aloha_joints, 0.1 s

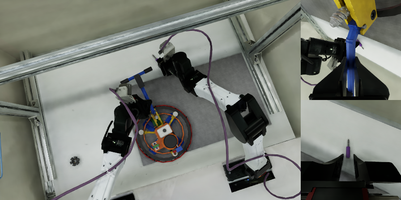R joints 20 133 88 13 -4 -2, 562 -86 32, 77 36 -53, 42 -91 1, 34. L joints -29 95 57 7 12 -36, 381 39 146, 66 -58 -48, 25 77 -59, 14. Camera 233 70 956, 18 -5 -98, -28 -96 0
[-0.502, 1.659, 0.999, 0.127, 0.203, -0.627, 0.16, 0.355, 2.323, 1.534, 0.223, -0.074, -0.036, 0.39]

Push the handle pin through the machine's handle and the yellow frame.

[-0.502, 1.659, 0.999, 0.127, 0.203, -0.627, 0.00, 0.366, 2.356, 1.559, 0.233, -0.055, -0.024, 0.39]
